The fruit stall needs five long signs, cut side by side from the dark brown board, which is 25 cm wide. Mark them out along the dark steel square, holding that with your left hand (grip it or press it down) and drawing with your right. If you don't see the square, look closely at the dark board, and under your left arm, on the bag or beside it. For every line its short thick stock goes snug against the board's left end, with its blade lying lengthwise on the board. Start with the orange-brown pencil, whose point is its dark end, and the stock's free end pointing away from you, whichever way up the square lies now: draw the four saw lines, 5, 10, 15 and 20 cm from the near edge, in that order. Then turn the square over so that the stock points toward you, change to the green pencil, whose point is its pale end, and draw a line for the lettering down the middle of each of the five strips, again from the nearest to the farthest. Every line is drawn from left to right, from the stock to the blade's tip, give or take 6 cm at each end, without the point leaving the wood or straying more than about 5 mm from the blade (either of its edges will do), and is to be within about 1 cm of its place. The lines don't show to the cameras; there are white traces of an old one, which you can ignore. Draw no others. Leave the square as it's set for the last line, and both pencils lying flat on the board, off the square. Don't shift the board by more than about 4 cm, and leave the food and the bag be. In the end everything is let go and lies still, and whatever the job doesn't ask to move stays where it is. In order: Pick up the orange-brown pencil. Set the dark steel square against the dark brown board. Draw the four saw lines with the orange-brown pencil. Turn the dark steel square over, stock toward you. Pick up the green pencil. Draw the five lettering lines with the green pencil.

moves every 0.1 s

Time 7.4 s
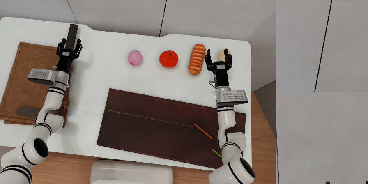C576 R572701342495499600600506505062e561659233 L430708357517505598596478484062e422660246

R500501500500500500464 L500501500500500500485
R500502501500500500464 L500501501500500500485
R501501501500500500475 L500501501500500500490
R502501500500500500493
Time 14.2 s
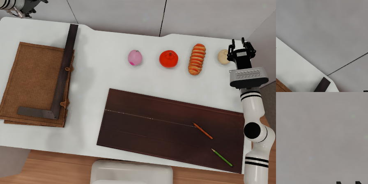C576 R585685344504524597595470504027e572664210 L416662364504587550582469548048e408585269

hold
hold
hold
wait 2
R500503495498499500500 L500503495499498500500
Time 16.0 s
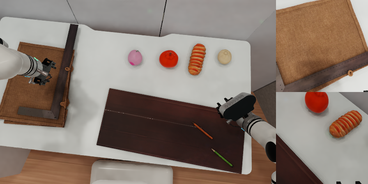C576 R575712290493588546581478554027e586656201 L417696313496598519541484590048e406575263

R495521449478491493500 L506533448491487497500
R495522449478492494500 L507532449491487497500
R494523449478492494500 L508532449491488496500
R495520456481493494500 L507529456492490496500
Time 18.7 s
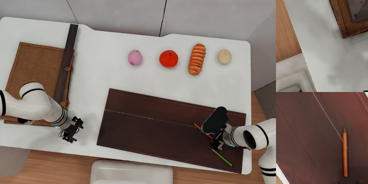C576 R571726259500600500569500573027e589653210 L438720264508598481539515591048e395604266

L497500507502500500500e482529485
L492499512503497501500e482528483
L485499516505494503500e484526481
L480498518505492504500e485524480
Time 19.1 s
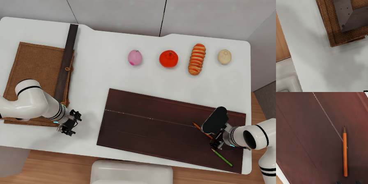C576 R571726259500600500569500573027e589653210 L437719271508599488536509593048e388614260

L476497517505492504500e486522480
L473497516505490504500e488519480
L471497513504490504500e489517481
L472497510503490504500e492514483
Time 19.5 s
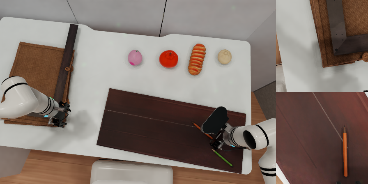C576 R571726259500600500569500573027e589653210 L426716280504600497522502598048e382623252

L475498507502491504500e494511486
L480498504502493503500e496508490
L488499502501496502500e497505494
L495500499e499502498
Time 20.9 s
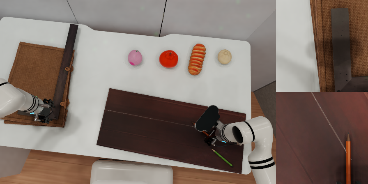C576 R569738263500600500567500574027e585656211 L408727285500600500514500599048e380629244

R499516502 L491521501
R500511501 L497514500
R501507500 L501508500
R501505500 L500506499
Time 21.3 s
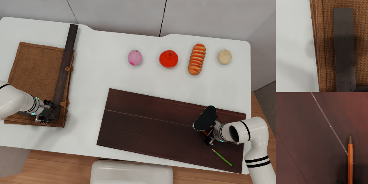C576 R568742263500600500567500574026e583657212 L407732285500600500513500599048e380632243

R501504500 L500504500
R501504499 L500503500
R500502499
R500502499
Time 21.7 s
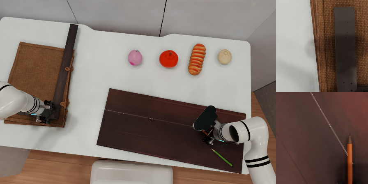C576 R568742264500600500567500574025e583657212 L407733285500600499513501599048e381633243

R500502499
R500502499
R500502499
R500502499
R500502499
R500502499
R500502499
R500502499
R500502499
R500502499
R500502499
R500502499
R500502499 L500502500
R500502499
R500502499
R500502499
R500502499
R500502499
R500502499
R500502499
R500502499
R500502499
R500502499
R500502499
R500502499
R500502499
R500502499 L500501500
R500502499 L500502500
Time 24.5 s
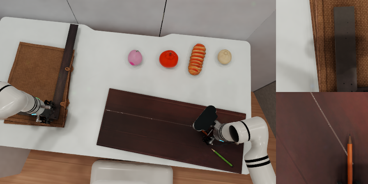C576 R568742264500600500567500574025e583657212 L407734285500600500514500599048e381633243

R500502499
R500502499
R500502499
R500502499
R500502499
R500502499
R500502499
R500502499
R500502499
R500502499
R500502499
R500502499
R500502499
R500502499 L500501500
R500502499 L500502500
R500502499 L500502500
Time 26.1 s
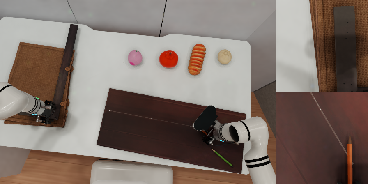C576 R568742264500600500567500574025e583657212 L407735285500600500514500599048e381633243

R500502499
R500502499
R500502499
R500502499
R500502499
R500502499
R500502499
R500502499
R500502499
R500502499
R500502499
R500502499
R500502499 L500501500
R500502499 L500502500
R500502499
R500502499
R500502499
R500502499
R500502499
R500502499
R500502499
R500502499
R500502499
R500502499
R500502499
R500502499
R500502499
R500502499 L500502500
R500502499 L500504500
R500502499 L500503500
R500502499 L500502499
R500502499
R500502499 L500499498
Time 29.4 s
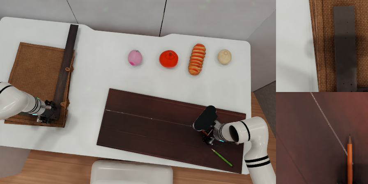C576 R568742264500600500567500574025e583657212 L407735285500600500514500599046e381634243

R500502499 L500499498
R500502499
R500502499
R500502499
R500502499
R500502499
R500502499
R500502499
R500502499
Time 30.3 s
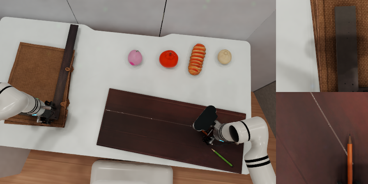C576 R568742264500600500567500574025e583657212 L407735284500600499514501599047e381634243

R500501499500500500493 L500497501500500500488
R500501499500500500493 L500495501500500500488
R500502498500500500488 L500497502501500500492
R500502498500500500492 L501499503
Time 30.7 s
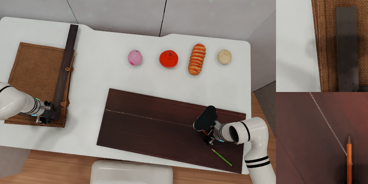C576 R569742264500600501567499574016e583657211 L407734284500600499513501599036e381633243

R500502498499500500483 L500500502501500500464
R499501498499500500487 L500500502500500500464
R500500499500500500493 L500500502500500500477
R500500499500500500494
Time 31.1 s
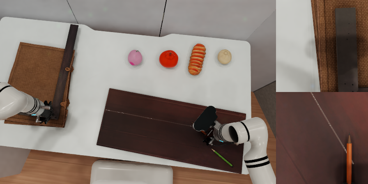C576 R569743263500600501567500574007e583657211 L407734284500600499513501599000e381633243

R500500500500500500494
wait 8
L500499500500500500520
L500497500500500500520
L500497499500500500538
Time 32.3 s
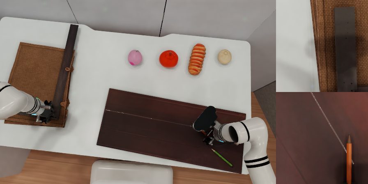C576 R569743263500600501567500574007e583657211 L407734285500600500513500599021e381633243

L499498498500500500525
L499499498500500500515
L499500498
hold
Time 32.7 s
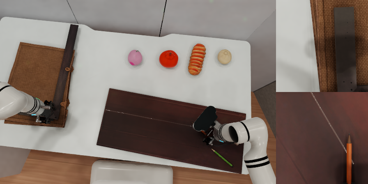C576 R569743263500600501567500574007e583657211 L407733284500600500514500599041e380633243

L499501498
L499503498
L499505499
L500506500
L500505499
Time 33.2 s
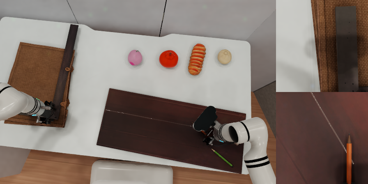C576 R569743263500600501567500574007e583657211 L407734284500600500513500599041e381633242

L500504499
L499503500
L499503499
L499502499
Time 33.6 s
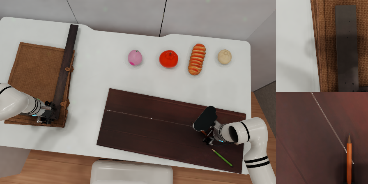C576 R569743263500600501567500574007e583657211 L407735284500600500514500599041e381634242

L499502499
L499502499
L499502499
L499502499
L499502499
L499502499
L499502499
L499502499
L499502499
L499502499
L499502499
L499501499
L499500499
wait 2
L499500499500500500494
L499500499500500500494
L499500500500500500495
hold
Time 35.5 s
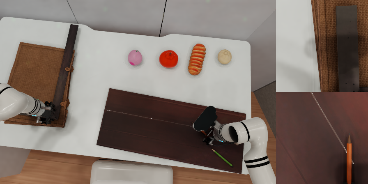C576 R569743263500600500567500574007e583657211 L407735284500600500513500599036e381634242

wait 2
L500501500
hold
L500501500500500500465
L500501500500500500465
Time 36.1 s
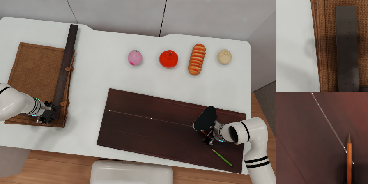C576 R569743263500600500567500574007e583657211 L407735284500600500513500599032e381634242

L500501499500500500468
L500501499500500500468
L500501499500500500468
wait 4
R500495499 L498500500
R500490499 L496500500
R499485490500506500494 L492499500
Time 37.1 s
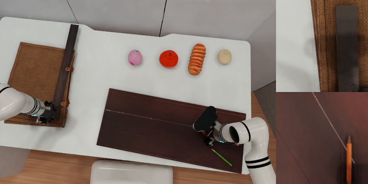C576 R568740262499600500569500573007e583657210 L407735284501600500514500599032e380633242

R499483480500513500494 L487498501
R497489461500523500494 L487492501
R495495449500531499494 L490486502
R492500440499534500494 L496478502
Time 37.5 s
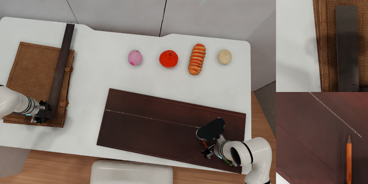C576 R566737247500600501590500543007e580660196 L403732284500600499513501599032e379631241

R491502441500534501494 L498472502
R493507452500527501494 L498474497500504501490
R494510464500520500494 L497477492501508501490
R497511483500511500494 L498485481501516500490
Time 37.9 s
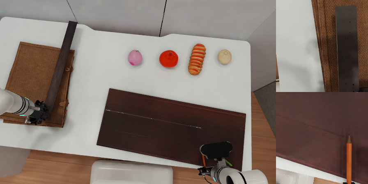C576 R563740230500600500599500511007e570661177 L403723282500600500523500597032e375625239

R499511494500504500494 L496492471500521500490
R501508500 L495497464500523500490
R501504500e505498500 L495499463500524501490
R502501501e508497501 L495499462500525501490
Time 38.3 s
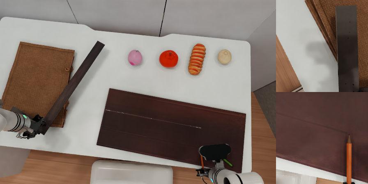C576 R562742229499600500600501508007e569660175 L402722268500600499555500584032e370620230

R503500501 L496499464500525500490
R502499501500499499514 L498499468501524500490
R502498501500500500509 L501500470500524501490
R503495500500500500508 L515502486500523500490
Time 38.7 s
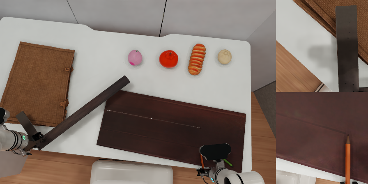C576 R562742229499600500600501508015e570660175 L402722255499600499581501559032e368617224

R502493499 L526504501501521500490
R500490498505500503506 L539505517502522499490
R501487497510501506506 L546507522501522499490
R502490492517503510500 L549507527502521499490
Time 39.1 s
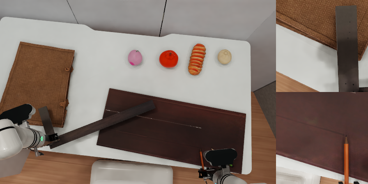C576 R562738230492599512599506510021e570654167 L415726258499600499594502533032e373624234

R502493492522504514500 L549507527502522499490
R505495487522506515500e493441445 L549507526501522498490
R507496487523507514500 L549507526501521499490
R506498489521507508500 L549507525501521499490
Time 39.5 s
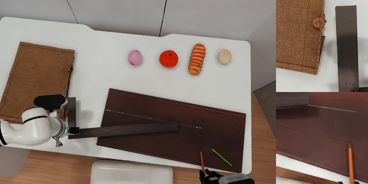C576 R561735228475586545597521514021e565637148 L433729267499600499600501504032e385632249

R510500493513508503500 L533503515501513499490
R506501496515508502500 L532503515500512499490
R502499501522504497500 L529511514500514500490
R497500500525508497500 L536516517501514498490
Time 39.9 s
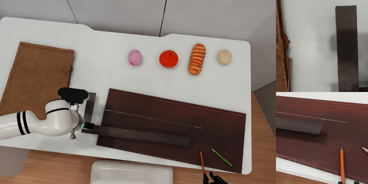C576 R564736226481572566598512516021e552638146 L445733272499600500599501485032e396636257

R495499503525508497500 L523520508500508499490
R494499505525507498500 L514520505
R496501507520505499500 L507514501
R495502508514504500500 L506507501
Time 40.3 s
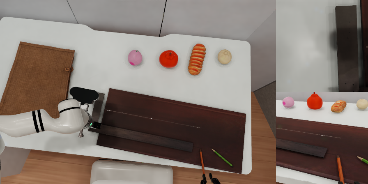C576 R564736226490551586599501510021e543650154 L450740274499600500598501480032e402640259

R497506508508501500500 L504502501
R497511507503500501500e514511511 L502500501
R499510507e512507508
R502509504
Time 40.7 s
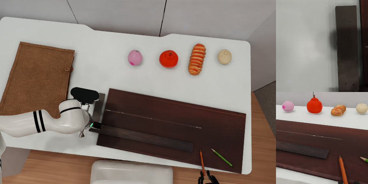C576 R563740228491547588600501510021e547655159 L450740274499600499598501480032e402640259

R501506503
R500502504
R500500503501500500478
R500500502501500500478
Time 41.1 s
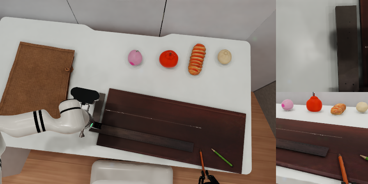C576 R563742229491547588599501510009e548656160 L450740274499600500598501480032e402640259

R500499501500500500488
R500499501500500500494
R499500500500500500494
R499500500500500500493
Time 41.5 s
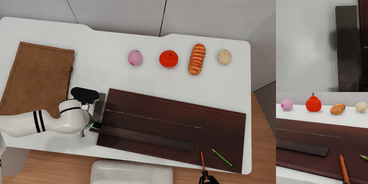C576 R563741229491547588600501510007e548656160 L450740274500600500598500480032e402640259

hold
hold
hold
hold
R500494500
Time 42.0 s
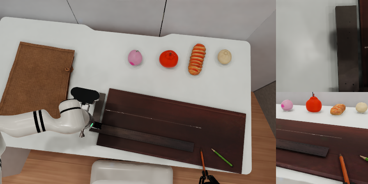C576 R563741229491547588600501510007e548656160 L450740274500600500598500480032e402640259

R500489500
R500478499
R500471498e491475475
R502475497e496477479
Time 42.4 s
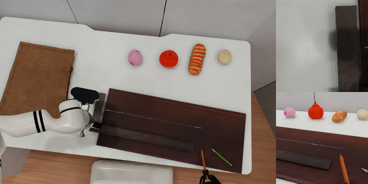C576 R562732230490546588599502510007e543649153 L450740274500600500598500480032e402640259

R506483495
R503492497
R501497499
hold
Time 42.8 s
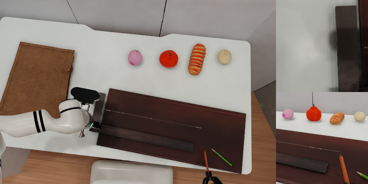C576 R563729229491547588600501509007e543646150 L450740274500600500598500480032e402640259

hold
hold
R500499501498496498493
R500497503496492495493
R501494507492483490493
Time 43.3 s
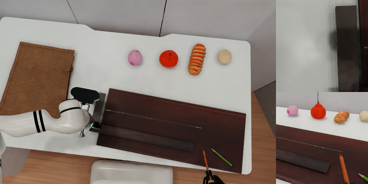C576 R563728230488549586599499515007e544644149 L450740274500600500598500480032e402640259

R501493509489476486493
R504490511487471482493
R503490511486469481493
R505489512487467480493 L501501500
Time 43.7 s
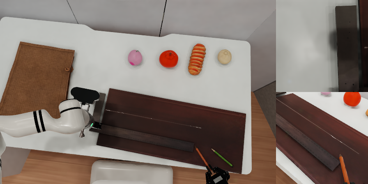C576 R562725235470570564583486554007e566632148 L450740274500600500598500480032e402640259

R506490512487467480493 L503501500
R507489513487466480493 L504501500
R508488515488465480493 L504502499
R509488516489467480494 L501503499
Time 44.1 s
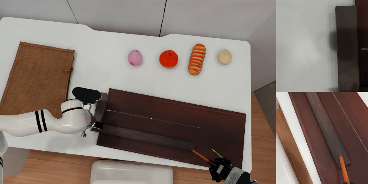C576 R563722239466586537554486583007e594620162 L452740274500600500598500480032e403641259

R507489515489468482494 L500504499
R505491513492476487494 L499504499
R504493512496485491494 L499503499
R501497505498493496493 L499503498
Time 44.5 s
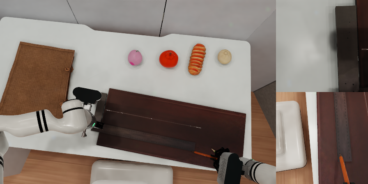C576 R565719243474595515522490597007e606618184 L452741274500600500598500480032e404641259

R500498503500497499493 L499502498
R501500500 L499502498
L499502498
L499502498
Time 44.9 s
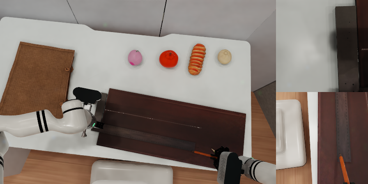C576 R565719243475596515520490598007e606618185 L452741274500600500598500480032e404641259

L499502498
L499501498
L499501498
L499501498
L499501498
L499501498
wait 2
L499502498
L499503498
L499503498
L499503498
L499503498
L499503498
L499503498
L499502498
L499502498
L499502498
L499502498
L499502498
L499502498
L499502498
L499502498
Re504488509 L499502498
Re507476517 L499502498
R503498502 L499502498
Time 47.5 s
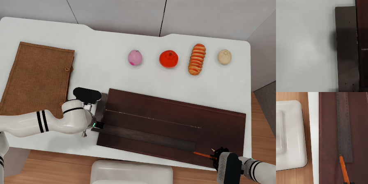C576 R565719243474596515520490597007e608614188 L452742274500600500598500480032e404642259

R502498502 L499502498
R499501498 L499502498
R498501498 L499502498
L499502498
